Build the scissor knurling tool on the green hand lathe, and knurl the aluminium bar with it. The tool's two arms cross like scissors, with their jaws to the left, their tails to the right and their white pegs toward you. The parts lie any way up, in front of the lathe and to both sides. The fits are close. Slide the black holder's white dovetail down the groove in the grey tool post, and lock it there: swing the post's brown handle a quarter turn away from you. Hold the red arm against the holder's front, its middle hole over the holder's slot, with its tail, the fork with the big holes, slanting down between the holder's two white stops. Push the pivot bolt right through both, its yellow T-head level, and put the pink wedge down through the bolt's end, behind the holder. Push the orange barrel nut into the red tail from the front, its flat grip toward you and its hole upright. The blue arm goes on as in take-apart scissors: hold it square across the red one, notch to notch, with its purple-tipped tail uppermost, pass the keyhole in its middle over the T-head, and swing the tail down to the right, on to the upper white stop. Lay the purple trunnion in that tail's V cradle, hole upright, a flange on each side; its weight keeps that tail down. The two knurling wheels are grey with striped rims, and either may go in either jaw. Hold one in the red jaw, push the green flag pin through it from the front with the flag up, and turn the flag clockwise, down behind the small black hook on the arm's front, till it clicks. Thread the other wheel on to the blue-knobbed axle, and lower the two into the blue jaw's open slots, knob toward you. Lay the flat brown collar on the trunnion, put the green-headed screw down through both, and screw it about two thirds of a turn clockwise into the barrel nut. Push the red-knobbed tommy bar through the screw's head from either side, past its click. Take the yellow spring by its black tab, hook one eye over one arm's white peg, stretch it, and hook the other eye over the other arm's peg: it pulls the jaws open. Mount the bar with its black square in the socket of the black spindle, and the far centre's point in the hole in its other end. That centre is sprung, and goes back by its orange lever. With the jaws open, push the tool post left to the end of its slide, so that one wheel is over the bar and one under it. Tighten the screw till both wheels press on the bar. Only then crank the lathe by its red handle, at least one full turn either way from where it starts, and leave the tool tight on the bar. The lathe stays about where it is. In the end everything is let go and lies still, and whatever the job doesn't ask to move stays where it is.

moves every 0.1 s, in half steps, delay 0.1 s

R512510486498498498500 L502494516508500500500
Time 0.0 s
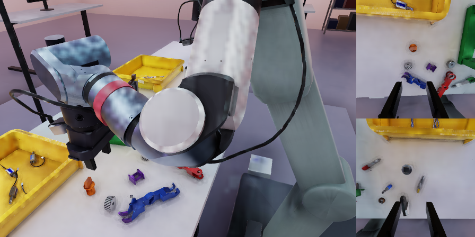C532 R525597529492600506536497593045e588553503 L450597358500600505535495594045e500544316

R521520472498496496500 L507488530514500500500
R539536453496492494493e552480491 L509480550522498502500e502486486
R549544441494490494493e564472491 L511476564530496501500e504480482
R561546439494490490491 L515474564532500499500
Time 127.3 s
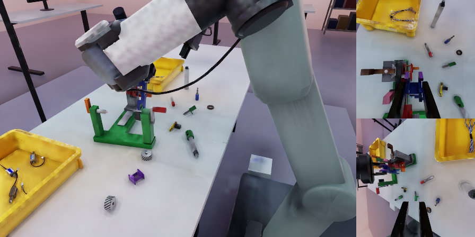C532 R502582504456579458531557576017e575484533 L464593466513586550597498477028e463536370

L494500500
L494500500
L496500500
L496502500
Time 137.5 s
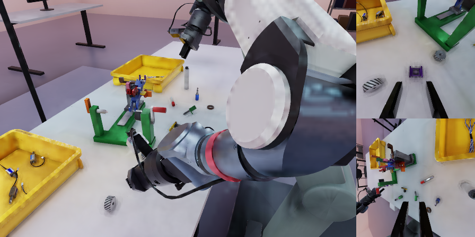C532 R502582504456579458531557576017e575484533 L470622370450571550572501570044e527529301

L477532528498498504500
L480526522
L484520518
L490510508
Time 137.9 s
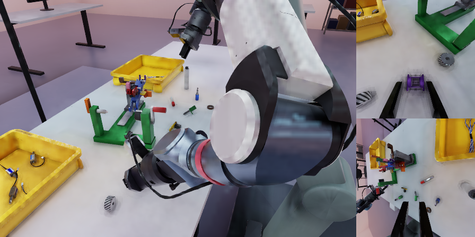C532 R502582504456579458531557576017e575484533 L466628375448570549571503570044e525537305

L496502504
L500500500500500500460
L500500500500500500460
L500500500500500500464
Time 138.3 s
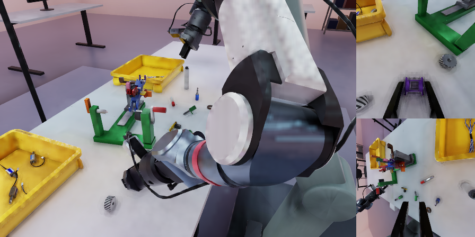C532 R502582504456579458531557576017e575484533 L465628376448570549571503570036e524538306

L500500500500500500464
L500500500500500500465
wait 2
L500484500
L500468500
L500462500
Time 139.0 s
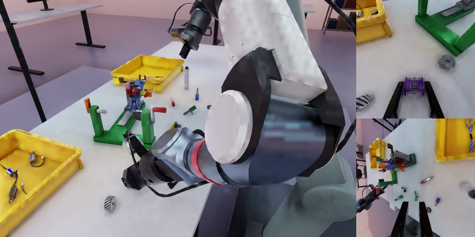C532 R502582504456579458531557576017e575484533 L465626376448570549571503571036e523536305

L500462500
L500478500
L500494498
L500498498
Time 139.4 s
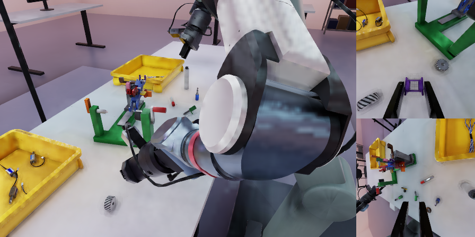C532 R502582504456579458531557576017e575484533 L465621376448570549571503570036e521532302

hold
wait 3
L494482516500506500490
L491466532500510500490
L483442554500520500490
